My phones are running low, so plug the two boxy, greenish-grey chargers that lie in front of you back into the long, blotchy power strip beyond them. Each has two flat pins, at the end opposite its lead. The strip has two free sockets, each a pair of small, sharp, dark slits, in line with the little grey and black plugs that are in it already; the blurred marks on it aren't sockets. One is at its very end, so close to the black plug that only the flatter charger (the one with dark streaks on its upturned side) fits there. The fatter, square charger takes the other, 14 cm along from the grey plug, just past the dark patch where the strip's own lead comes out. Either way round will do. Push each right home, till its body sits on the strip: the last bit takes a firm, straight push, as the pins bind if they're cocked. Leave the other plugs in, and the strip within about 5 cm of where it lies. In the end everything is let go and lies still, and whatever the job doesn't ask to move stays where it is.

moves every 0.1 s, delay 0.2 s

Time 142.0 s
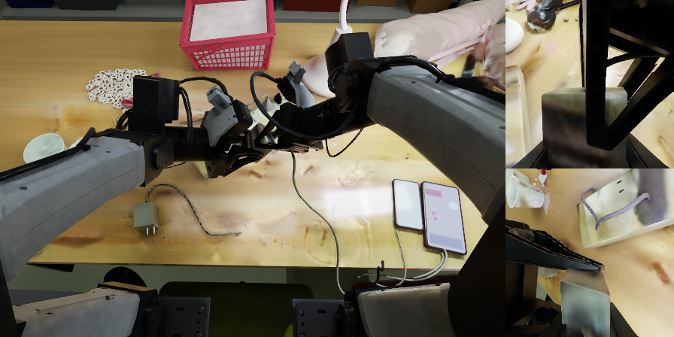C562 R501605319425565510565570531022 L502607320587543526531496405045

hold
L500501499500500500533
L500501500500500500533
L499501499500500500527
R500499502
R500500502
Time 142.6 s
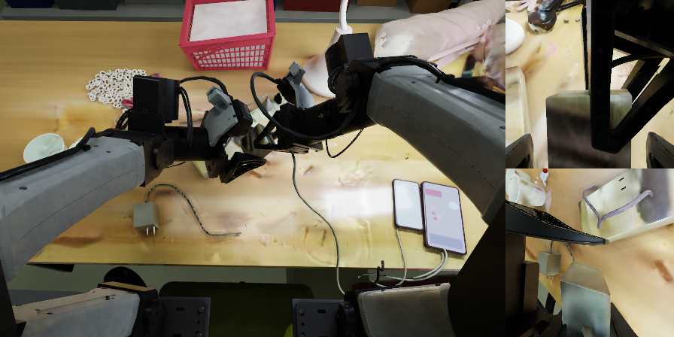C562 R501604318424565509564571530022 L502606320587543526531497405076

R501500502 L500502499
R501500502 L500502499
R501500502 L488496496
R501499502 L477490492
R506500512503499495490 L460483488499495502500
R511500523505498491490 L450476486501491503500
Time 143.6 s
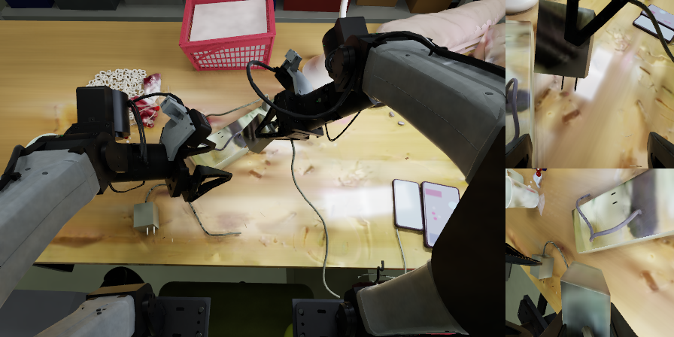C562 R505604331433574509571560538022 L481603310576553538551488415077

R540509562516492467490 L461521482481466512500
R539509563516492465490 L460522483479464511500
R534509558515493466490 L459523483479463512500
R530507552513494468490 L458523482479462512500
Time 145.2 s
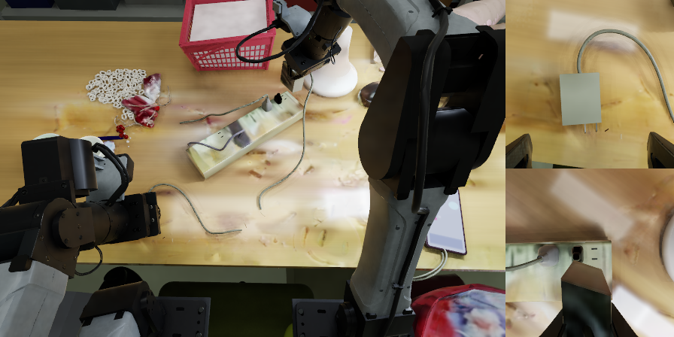C562 R521607365480595525581502558022 L446617289496593538598497518077

L496504496496498502500
L497504497496498501500
L497503497497498501500
L498501498
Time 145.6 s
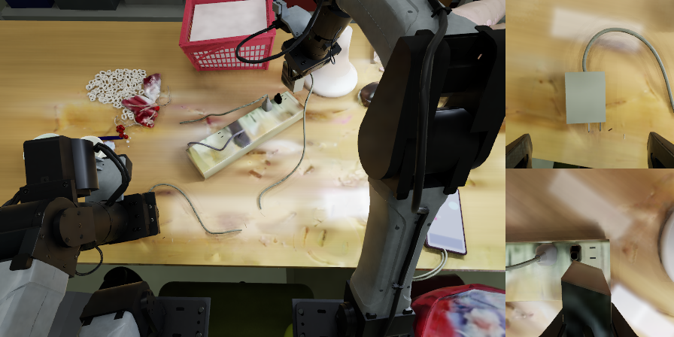C562 R521607365480595525581501558022 L445618288494593535598499520077

hold
hold
hold
hold
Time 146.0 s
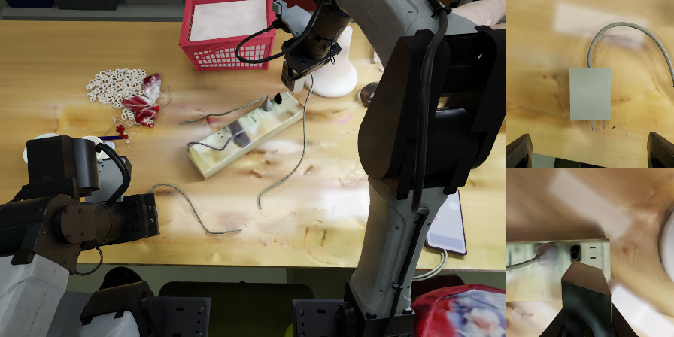C562 R521607365480595525581501558023 L445618287493594534598500521077

R497503508 L500511504
R495507515500501499490 L500523507
R494511519 L500532508
R495513517 L500531506
R498509513499502498490 L500522504
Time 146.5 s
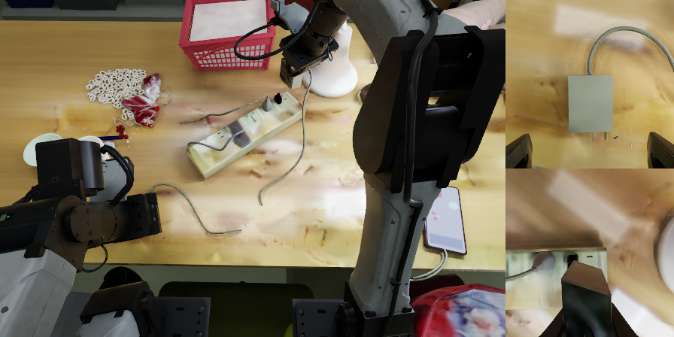C562 R519608369480595526581501559023 L444624290493594534598500521077

R500508507 L500518504
R500508503 L500516505
R499509501 L500515505
R500511499 L500513503
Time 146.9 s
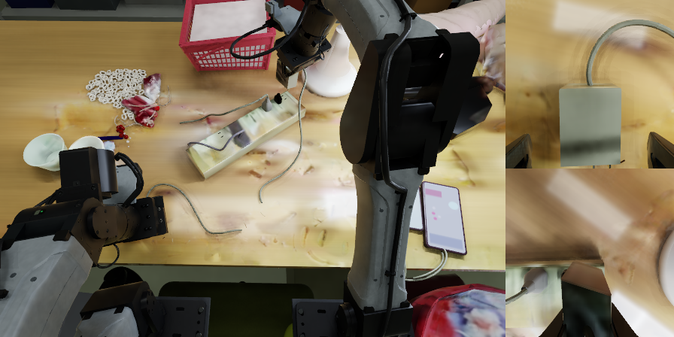C562 R518611372481595525581500558023 L444631292493594534598500521077

R501514496 L500510503
R501513495 L500507503
R501513495 L500504503
R500514495 L500502501
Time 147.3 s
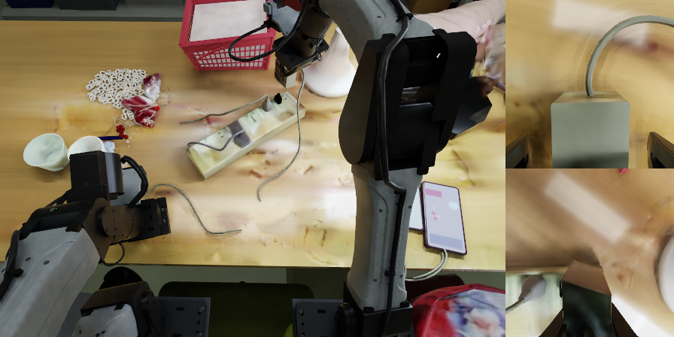C562 R518613373481595527581500558022 L444636292493595532598500521077

R499515494
R500511495
R501507495
R502505495
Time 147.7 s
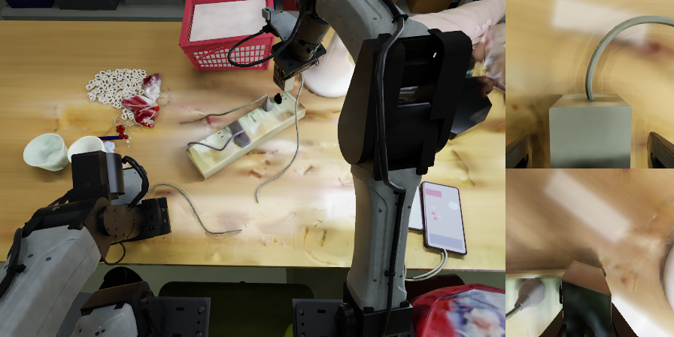C562 R517615373481595526581500558022 L444636292493595532598500521077

R502505496
R502505495
R502505496
R502502496
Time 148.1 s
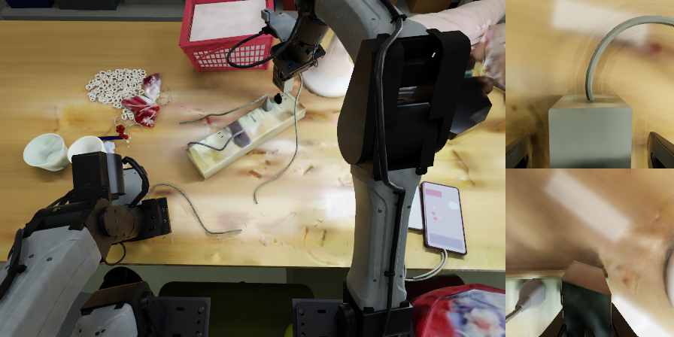C562 R517617372482595525581500558022 L444636292493594532598500521077

R501498498
R501496499
R501494500
R500494500
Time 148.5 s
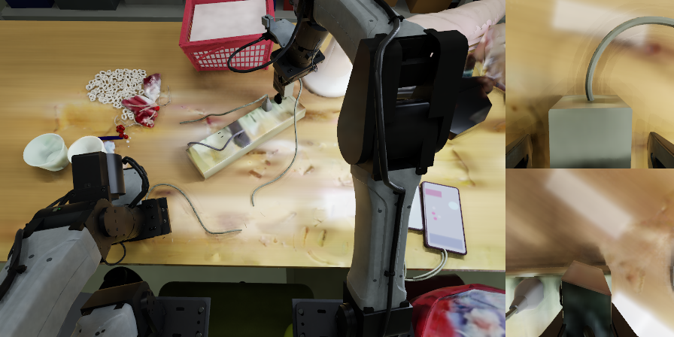C562 R517618372482596524582501557022 L444636292493594532598500521077

R500494500
R500494500
R500495500
R500497500
hold
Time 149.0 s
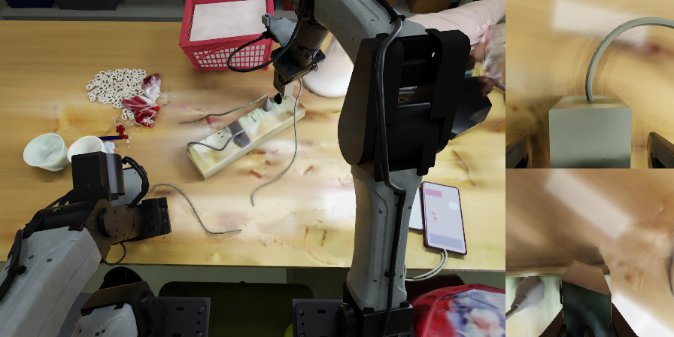C562 R517617372482595525582500557022 L444636292493594533598500521077

hold
hold
R500502500 L501500500500501500460
R500503500 L501500500500501500460
R500505500 L501500500500501500460
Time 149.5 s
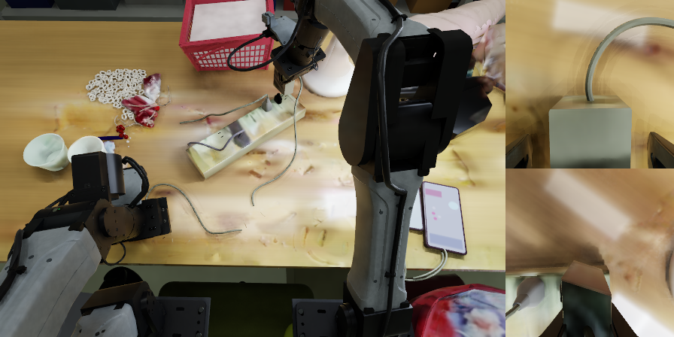C562 R517617372482595525582500557022 L444636292493594533598500521047

R500507500 L500501500500500500462
R500508500 L500501500500500500464
R500508501 L500501500500500500464
R500508500 L500501500499500500464
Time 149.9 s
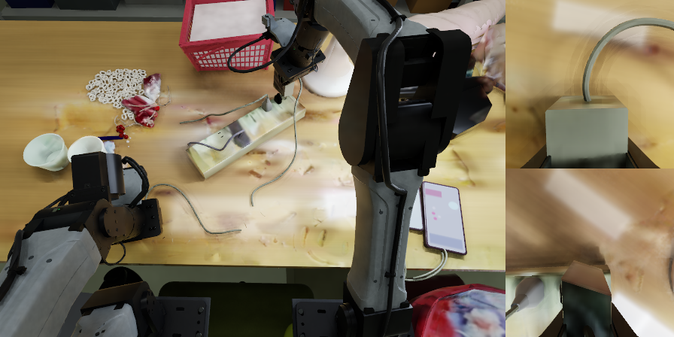C562 R517618372482595525582500557022 L444636293493594533598500521037

R500508500 L500501500
R500506500
R500503500
hold
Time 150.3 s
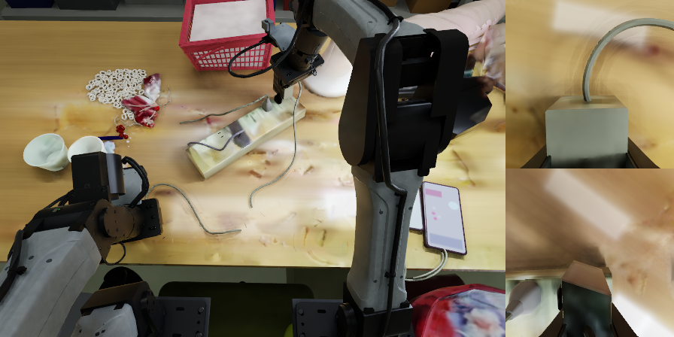C562 R517620372482595525582500557022 L444636293493594533598500521037

hold
hold
R500505500
R500509500
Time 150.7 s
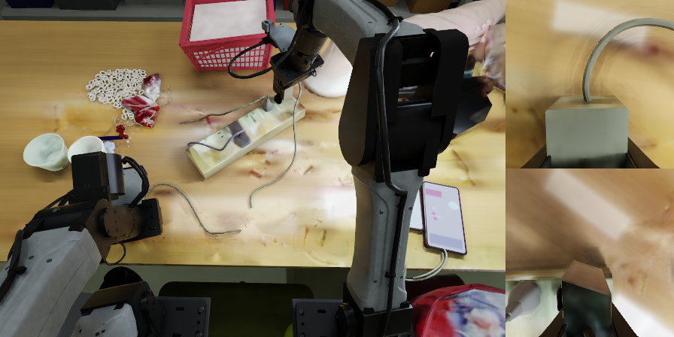C562 R517621372482595525582500557022 L444636293493594533598500521037

R500514500
R500519500
R500518500
R500521501
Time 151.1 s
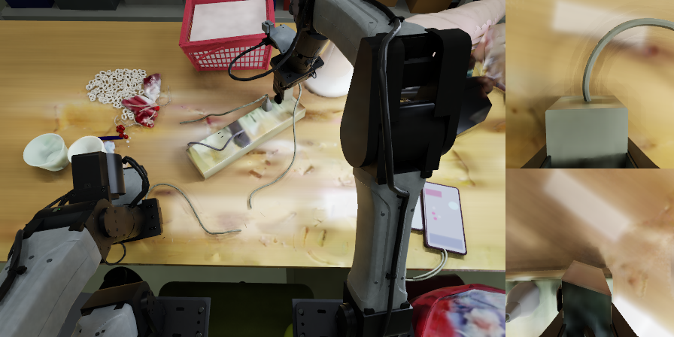C562 R517621371482595527582499557022 L444636293493594533598500520037

R500524501
R500524500
R500524500497500500490
R500517500496500500490
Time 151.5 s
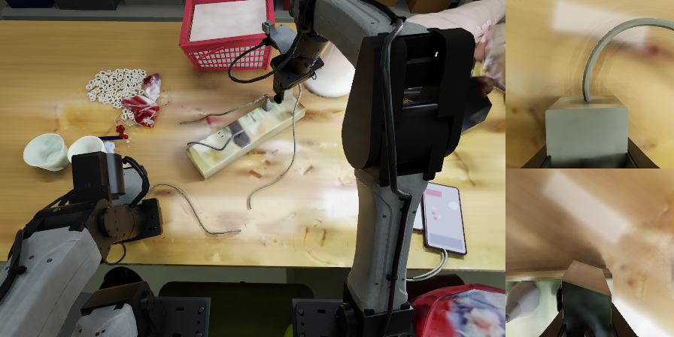C562 R517621372482594528582499557022 L444636293493594533598500520037

R500510500496500500490
R500509501496500500490
R500510501497500500490
R500511502
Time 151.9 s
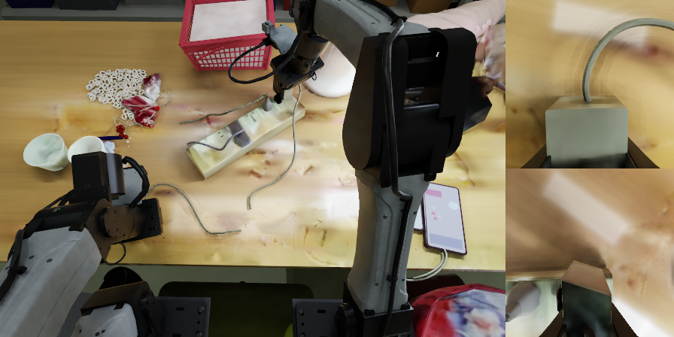C562 R517621372482594528582499557022 L444636293493594533598500520037

R500512501497500500490
R500512501497500500490
R500512501497500500490
R500511501497500500490
R500510501
R500510501
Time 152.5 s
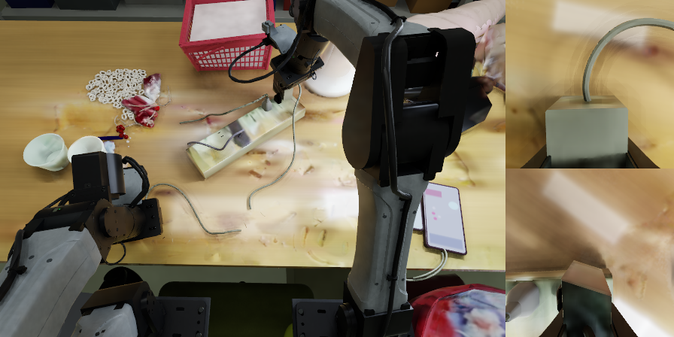C562 R517621372482594527582499557022 L444636293493594533598500520037

R500509500
R500509500
R500509500
R500508500
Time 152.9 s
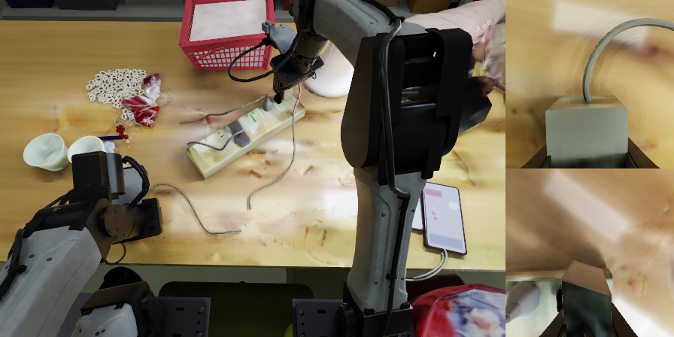C562 R517621372482594527582499558022 L444636293493594533598500520037

R500508500
R500508500
R500508500
R500508500
R500508500
R500508500
R500508500
R500508500
R500512500
R500515500
R500520500
R500525500
R501525498
R502525495496501499490
R503524494495501499490
R503511493495501499490
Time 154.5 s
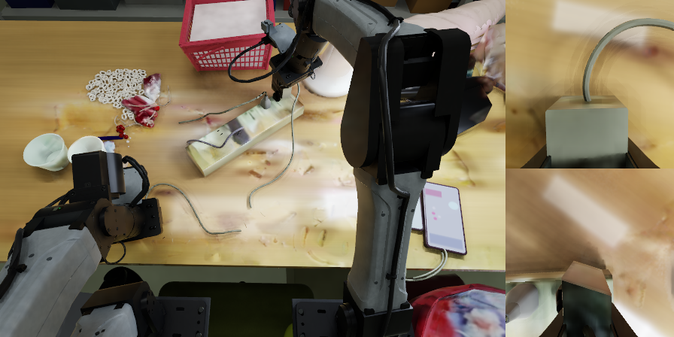C562 R516622374481594529581499558022 L444636293493594533598500520037

R503502493496501498490
R503502494496501499490
R503502495497501499490
R503502495497501499490
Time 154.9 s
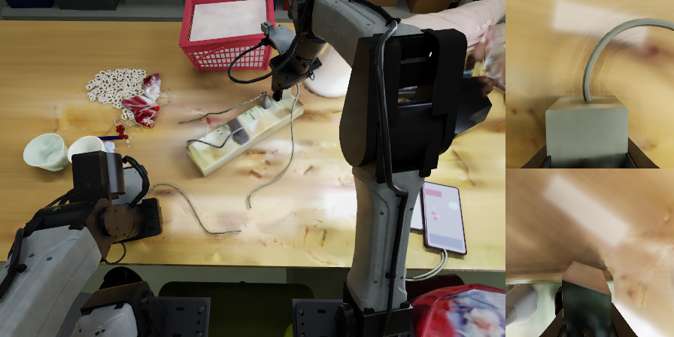C562 R516622374481594528581499558022 L444636293493594533598500520037

R503503495
R503503495
R503503495
R503503495
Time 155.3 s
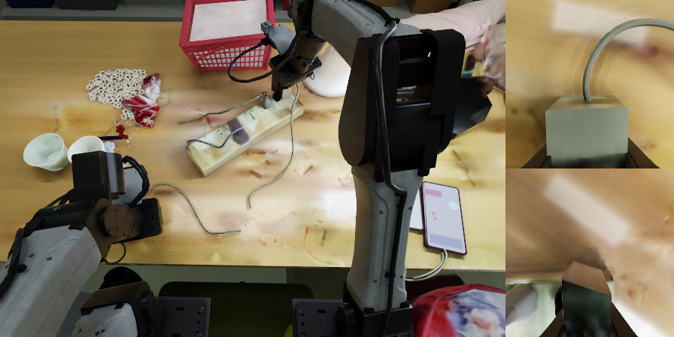C562 R517622374481594528581500558022 L444636293493594533598500520037

R502502495
R503503495
R502502496
R502502496
R501502496
R501502497
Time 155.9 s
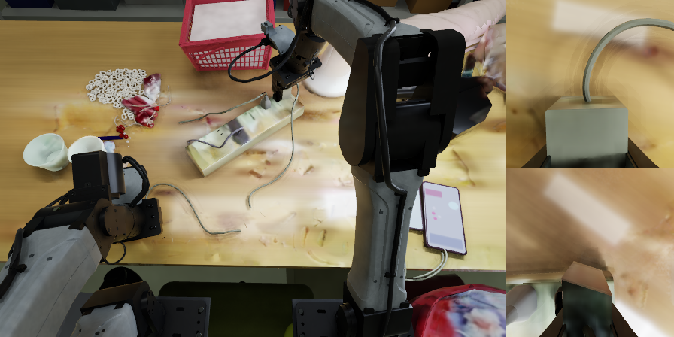C562 R517622373481594527582500558022 L444636293493594533598500520037

R501502497
R501502497
R500502497
R500502497
R501502497
R501502498
R500502497
R500502497
R500502498
R500507498
R500512500
R501518499497500499490
R501524498497500499490
R501524498497500499490
R501523498497500499490
R501523498497500499490
R500512499
R500501500499500500490
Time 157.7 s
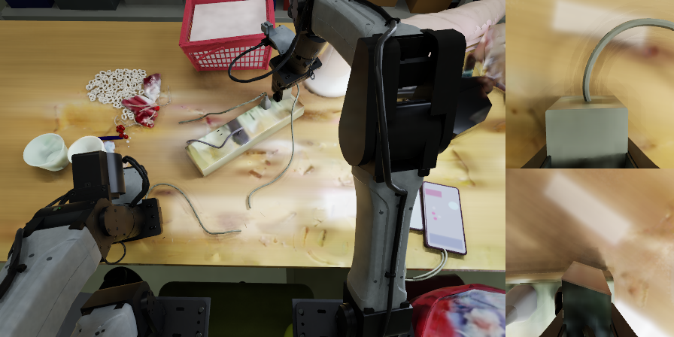C562 R517622373481594527582500558022 L444636293493594533598500520037

hold
R500502501
R500502502
R500502502
R500502502
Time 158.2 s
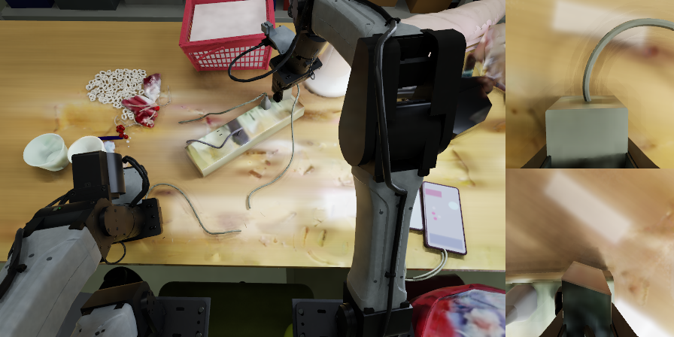C562 R517622373481595527582500557022 L444636293493594533598500520037

R499502502
R499502502
R500502502
R500502502
R500502502
R500502502
R500502501
R499502501
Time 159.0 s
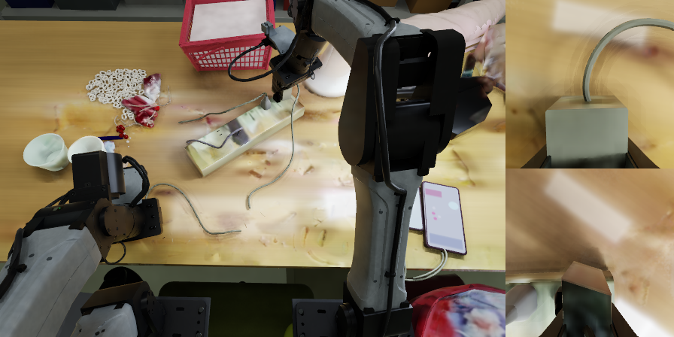C562 R517622373481595526582500557022 L444636293493594533598500520037

R500500501500500500540 L500487500
R500497500500500500540 L500475500
R500485503502500500539 L512462509507509497490
R499459509507500501512 L524451523516517495490
R497434513510500502505 L537456529520526492490
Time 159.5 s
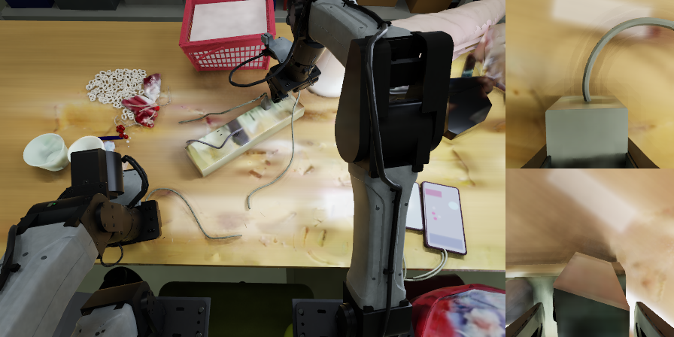C562 R518629369483597517582504557067 L444632290494596528598500520037

R495421516512500504500 L546465528519530489490
R494423504510502509500 L549473526519533488490
R493431488506504514500 L551473526520534487490
R491440471502505519500 L553473525520535487490
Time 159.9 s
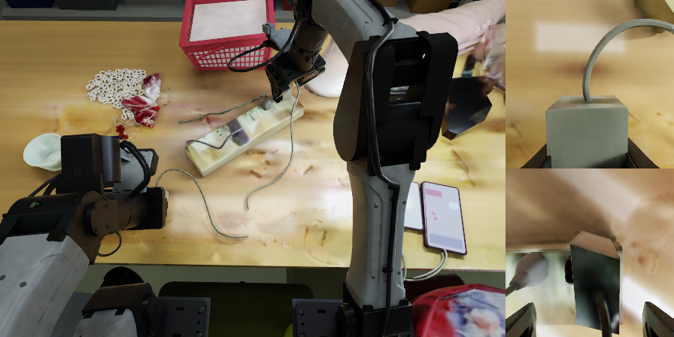C562 R518617368484598515583505556071 L455622299510589544599492493037

R492435464503507523500 L555475522519536486490
R492436457502509525500 L555478519518537486490
R490442455500509527500 L555480517518537487490
R488449453499509527500 L556480515518538487490
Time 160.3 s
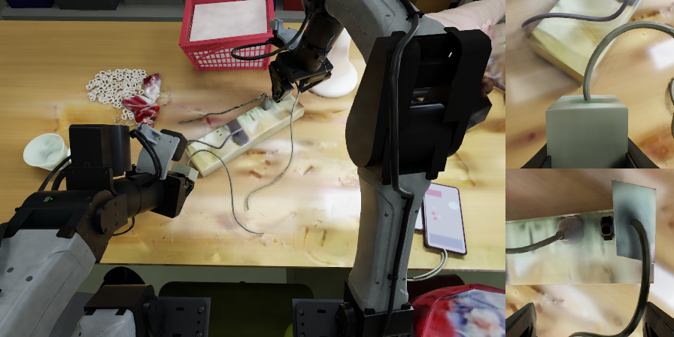C562 R518610352468595503585527546071 L471616309538575554588487455037

R487453453498508527500 L555481512517538487490
R487454452498508527500 L555480511517538487490
R487453453499508527500 L555476513519538486490
R488455458501508525500 L550473513519535487490
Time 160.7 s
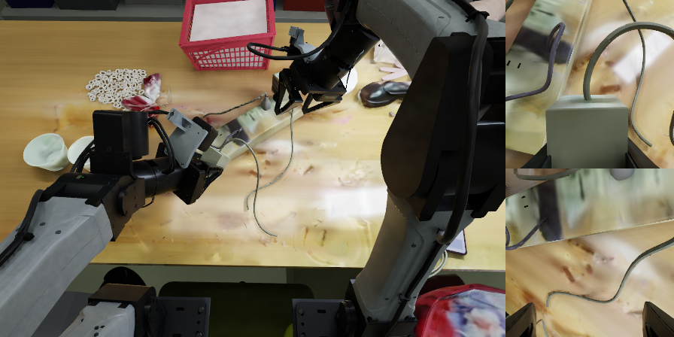C562 R517606333449586493581551530071 L486614316563561547566489426037

R489457464502508524500 L546473509517533487490
R490461475505506519500 L535476504514526489490
R491465485507504515500 L527478502511521491490
R492468494510502511500 L517481499508514493490
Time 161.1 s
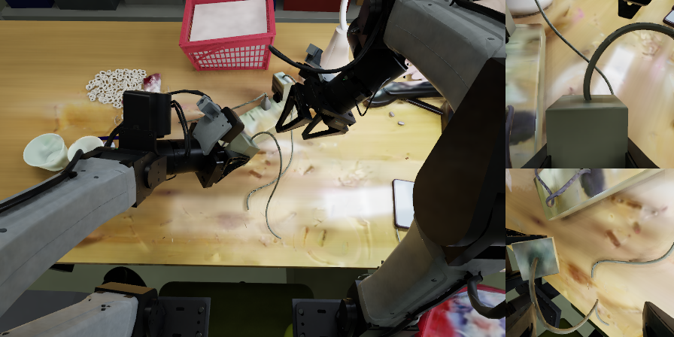C562 R515601321434575489573567517071 L498611321579550535543495410037

R494471499511501508500 L512483499506510494490
R496472502512501506500 L509484498505507495490
R496473502513501505500 L508485499505506495490
R497474502513501505500 L507486499504505496490
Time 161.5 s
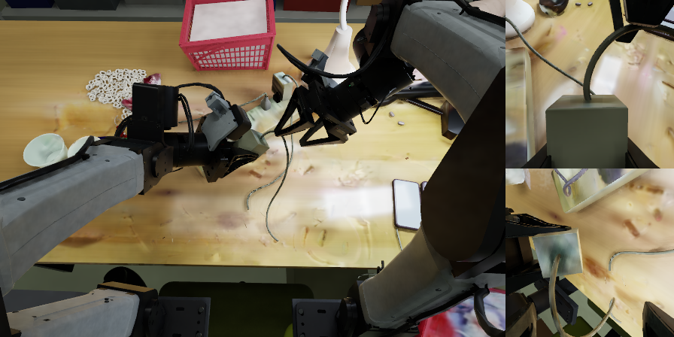C562 R514600319431572489570570515071 L500610321582547532538497407037

R497474502513501504500 L507486499504505496490
R497477503511500503500 L506489499503504497490
R498484502508500502500 L504492499502503497490
R499491503505500501500 L502495499
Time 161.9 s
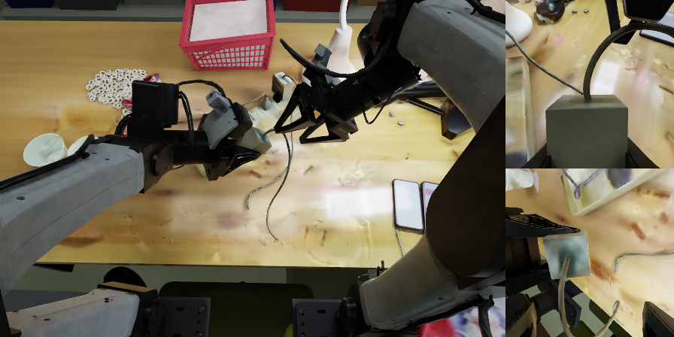C562 R514595319429570495568571519071 L501607321585544530534498406037

R500495503503499501500 L501497500
R500497502
R501498502
R500498501
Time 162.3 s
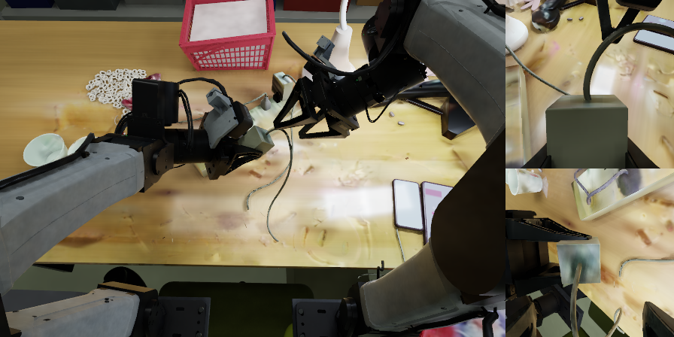C562 R513594319428569496567571521071 L502607320586543529533498406037

R500498502
R500498502
hold
hold
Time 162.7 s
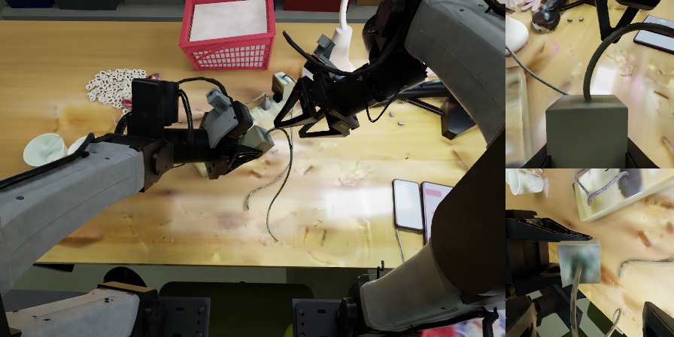C562 R513594320428569497567571522071 L502606320586543529533498406037

hold
hold
R490508498500500500500
R481514496501499500500
R482513492
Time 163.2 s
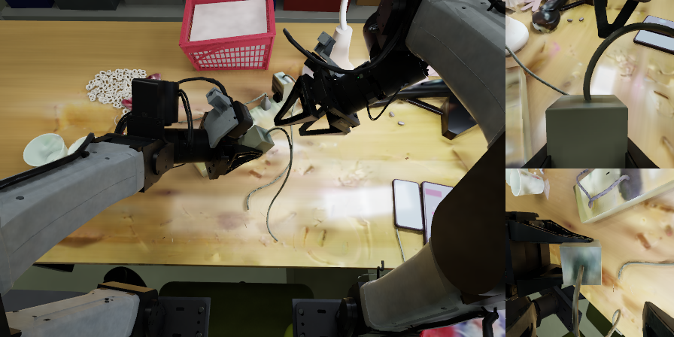C562 R513594321428569499567570525071 L502606320586543529533498406037

R480514486495500501500
R482515490497501501500
R480516489496501501500
R485512488495501500500
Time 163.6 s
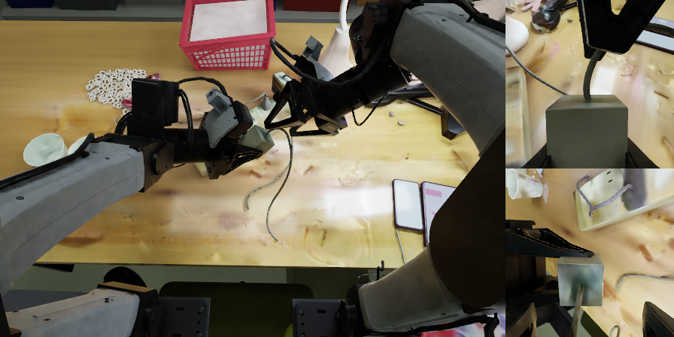C562 R508598321428569500567569527071 L502606320586543529533498406037

R488510488495502500500
R489510490496502500500
R489511490496501500500
R489512490495501500500
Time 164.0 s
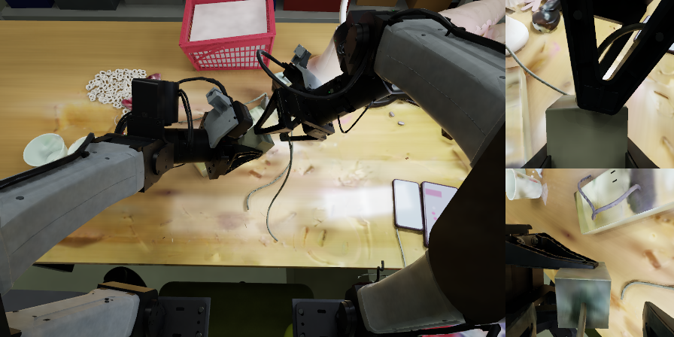C562 R504600321428569500566570527071 L502606320586543529533498406037

R490512490495501500500
R490511490495500500500
R490512490496500499500
R492510491496500499500
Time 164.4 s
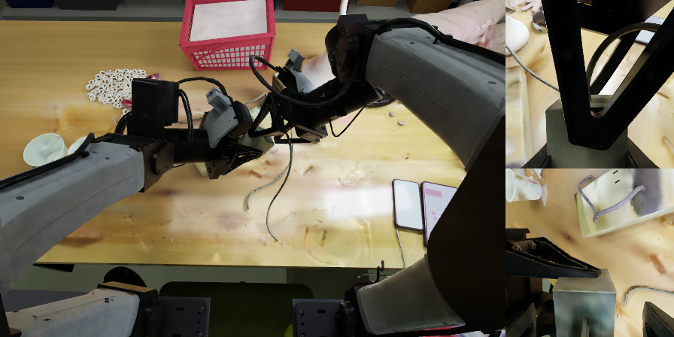C562 R502602321427569500566570526071 L502606320586543529533498406037

R495509490495501499500
R497508491496501499500
R498508491496500499500
R497508491497500499500
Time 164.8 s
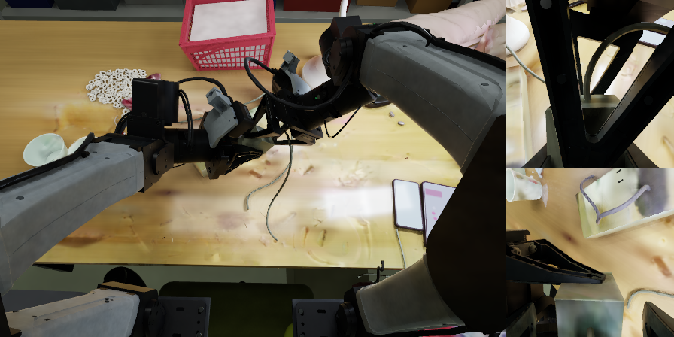C562 R501603321427569500566570526071 L502606320585543529533499406037

R497508491497500499500
R498506493
R500502496
hold
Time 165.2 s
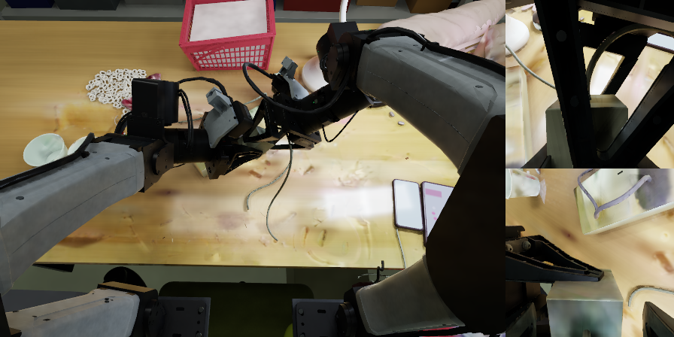C562 R500605319427569498566571524071 L502606320585543529533499406037

hold
hold
R500501500500500500460
R500501500500500500460
